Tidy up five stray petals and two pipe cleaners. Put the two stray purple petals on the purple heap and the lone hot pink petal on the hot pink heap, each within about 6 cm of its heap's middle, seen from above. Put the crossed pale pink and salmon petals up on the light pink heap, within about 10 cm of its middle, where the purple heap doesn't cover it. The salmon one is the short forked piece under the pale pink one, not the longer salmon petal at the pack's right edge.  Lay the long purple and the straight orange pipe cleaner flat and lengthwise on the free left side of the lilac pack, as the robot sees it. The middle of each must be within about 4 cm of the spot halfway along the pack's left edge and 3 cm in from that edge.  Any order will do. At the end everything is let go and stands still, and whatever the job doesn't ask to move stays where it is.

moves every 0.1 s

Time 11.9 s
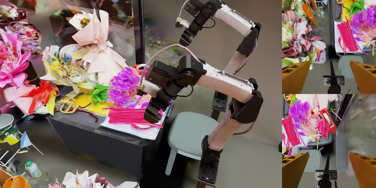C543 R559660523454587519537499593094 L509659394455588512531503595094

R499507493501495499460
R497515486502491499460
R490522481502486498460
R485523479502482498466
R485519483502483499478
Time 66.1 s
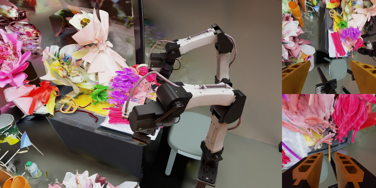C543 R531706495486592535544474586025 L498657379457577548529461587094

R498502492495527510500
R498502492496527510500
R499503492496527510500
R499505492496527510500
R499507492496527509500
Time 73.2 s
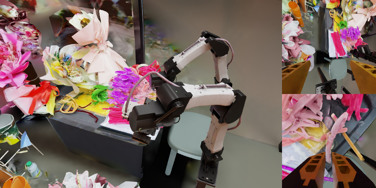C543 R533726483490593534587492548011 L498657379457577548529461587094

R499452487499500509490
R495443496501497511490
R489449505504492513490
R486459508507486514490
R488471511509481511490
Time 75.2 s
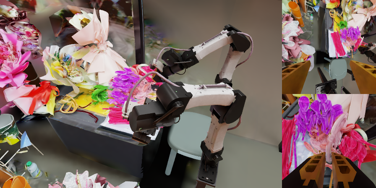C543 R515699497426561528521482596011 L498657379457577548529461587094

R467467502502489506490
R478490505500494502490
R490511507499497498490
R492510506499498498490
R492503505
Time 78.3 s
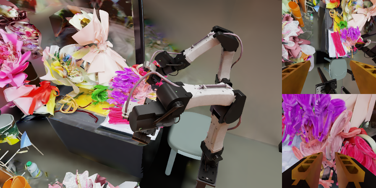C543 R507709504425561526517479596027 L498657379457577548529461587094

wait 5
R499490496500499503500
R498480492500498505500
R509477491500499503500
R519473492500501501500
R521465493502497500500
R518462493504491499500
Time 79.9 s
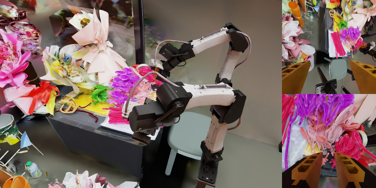C543 R520702502436575517491471595027 L498657379457577548529461587094

R498488498509477492500
R497491498509477491500
R498493498509477491500
R498493498509477491500
R499492499509478491500
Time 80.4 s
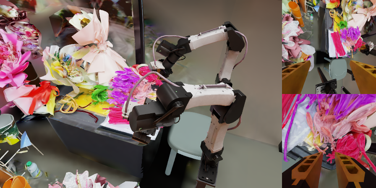C543 R523702503449586509462468587027 L498657379457577548529461587094

R498493500509478491500
R498494500509478492500
R499496501508478491500
R500498501508478491500
R499499501508478491500
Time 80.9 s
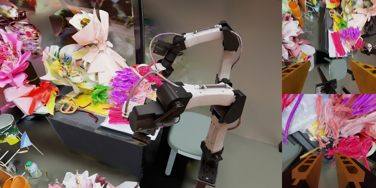C543 R525704503463593506439471573027 L498657379457577548529461587094

R500500500508477491500
R500503500508478490500
R500505500508478490500
R499512498507481491500
R497515497506484493500
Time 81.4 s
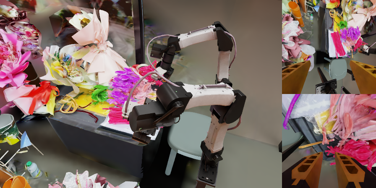C543 R527709503479598504418480554027 L498657379457577548529461587094

R497515495504487495500
R497512494503490496500
R497510494503492498500
R497510494503494498500
R498510494502495499500
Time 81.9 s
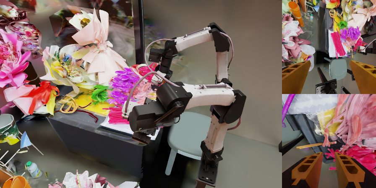C543 R527713502483598505413483547027 L498657379457577548529461587094

R499512494502496498500
R500512494501496498500
R500512494501496498500
R501510494501496498500
R500507494501496498500
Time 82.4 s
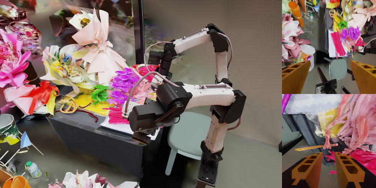C543 R526717501485599505412484546027 L498657379457577548529461587094

R500505495501496499500
R499504496501497499500
R499503496501497499500
R499503496501497499500
R499502497501497500500
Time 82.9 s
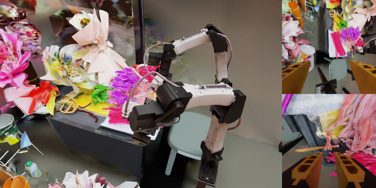C543 R526718500486599504411485544027 L498657379457577548529461587094

hold
hold
hold
hold
R502505500502502503506
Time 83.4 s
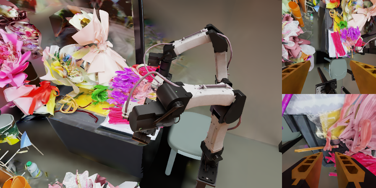C543 R526718500485599505411484542028 L498657379457577548529461587094

R503510499503504506506
R505510499504505506500
R503504500503506507500
R499498501503506508500
R498497501502505506500
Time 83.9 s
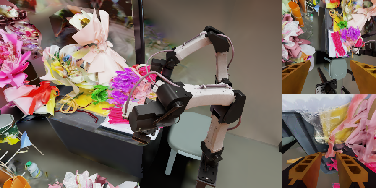C543 R527726499480598509412479543032 L498657379457577548529461587094

R498497501501504505500
R496497502500504504500
R496499501500504503500
R495500501500503503500
R497504501500503502500
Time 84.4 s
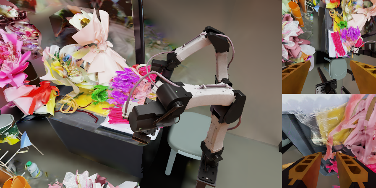C543 R526727499477597510414475544032 L498657379457577548529461587094

R498507501
R499509501
R499510500
R500507500
R499506500
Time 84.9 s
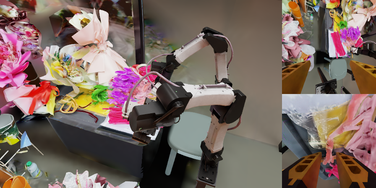C543 R525730499476597511414474544032 L498657379457577548529461587094

R498507501
R498506501
R500504500
hold
hold
hold
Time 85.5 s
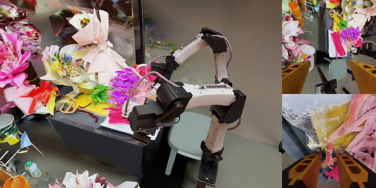C543 R525731499477597511414474544032 L498657379457577548529461587094

R500501501499503500467
R500501500499502500467
R500501500499502500482
R500501501500501500482
R500501501500500500482
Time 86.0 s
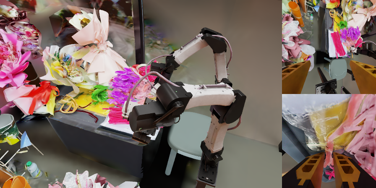C543 R525731499477597511415474546018 L498657379457577548529461587094

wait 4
R498491503500501503490
R496481506500502506490
R504478507500501503490
R513475507500500500490
R509457503501498502490
R501441497501497506490
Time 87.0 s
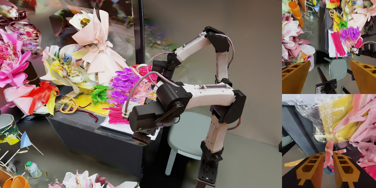C543 R530727500482598511414479547018 L498657379457577548529461587094

R483438490504493513490
R469440485506489519490
R468457480508485518490
R469469481509485517490
R469474482510485516490
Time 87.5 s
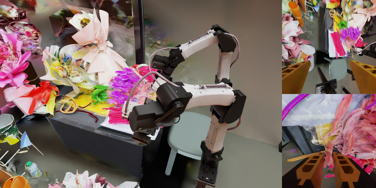C543 R522715494465593513414463535018 L498657379457577548529461587094

R472476483510485515490
R483480490508489510490
R486484494507490506490
R485486496506491505490
R482485493505491506490
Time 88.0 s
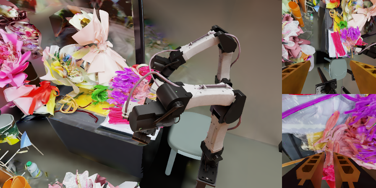C543 R513711489452587514416450519018 L498657379457577548529461587094

R482486493505492505490
R482486497503495505490
R482486500502497505490
R483487502502498505490
R484487503501499505490
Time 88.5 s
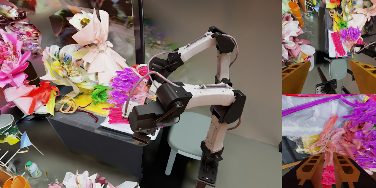C543 R509712488450585514416448514018 L498657379457577548529461587094

R484487504501500505490
R484487504501500505490
R486486504501500505490
R489485504501500504490
R490484504501500504490
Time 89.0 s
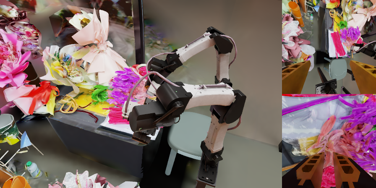C543 R507713487449585514416447514018 L498657379457577548529461587094

R490484504501500504490
R491485504501500504490
R491485504501500504490
R494488504
R497492502
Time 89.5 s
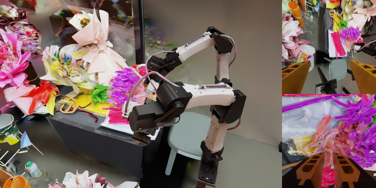C543 R505710488447584514417445514018 L498657379457577548529461587094

R499495501
R499495500
R500496500
R500497500
R500497500
R500497500
R500497500
R500497500
R500497500
R500497500
R500497500
hold
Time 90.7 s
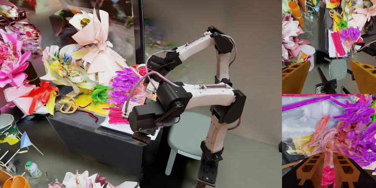C543 R505709488446583515418444513018 L498657379457577548529461587094

hold
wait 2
R496504501
R492507502
R492508501
R491512501501500499490
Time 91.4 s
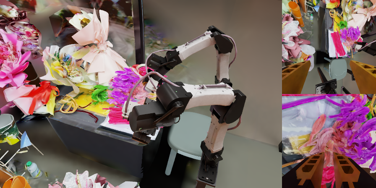C543 R503707489444582515419442514018 L498657379457577548529461587094

R492518500501500497490
R491521501502500496490
R494521501501500496490
R494520501501500497490
R493520501
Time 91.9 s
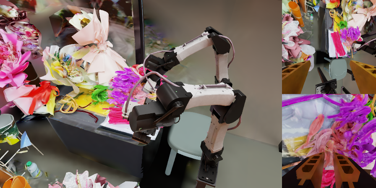C543 R501709489445582515419443514018 L498657379457577548529461587094

R492520502501500497490
R494520502501500497490
R496518501501500497490
R498518501501500497490
R498517501501500497514
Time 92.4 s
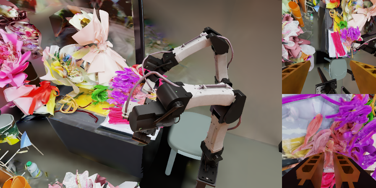C543 R499710490444582516420442514018 L498657379457577548529461587094

R498518501501500497509
R498518501501500497507
R501515500501500496500
R501507500
R500502500
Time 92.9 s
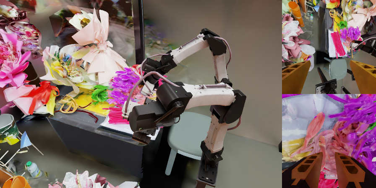C543 R499714490446583517418444513027 L498657379457577548529461587094

hold
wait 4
R500491496500499502500
R499482492499498505500
R514483490499498501500
R528484490499500497500
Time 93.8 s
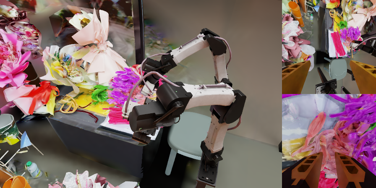C543 R500713490448584517417446513027 L498657379457577548529461587094

R539479490
R543476490
R541478492
R542486496498504502500
R545497499497508501500
